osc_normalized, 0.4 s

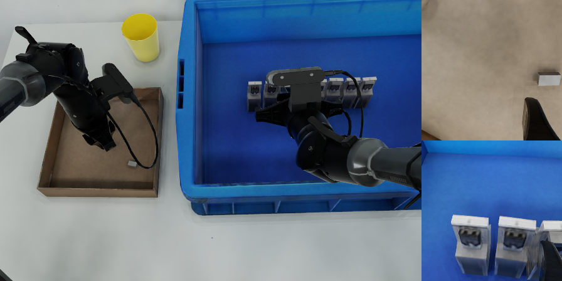R 393 -97 84, 83 8 -54, 10 -100 0, 15. L 325 261 45, -3 2 -100, -78 -62 1, 27. Camera -19 -1 715, 45 7 -89, 3 -100 -6

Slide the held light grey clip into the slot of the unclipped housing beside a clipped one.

[0.000, 0.000, 0.000, 0.000, 0.000, 0.000, 0.75, 0.000, -0.003, -0.001, 0.000, 0.000, 0.000, 0.47]
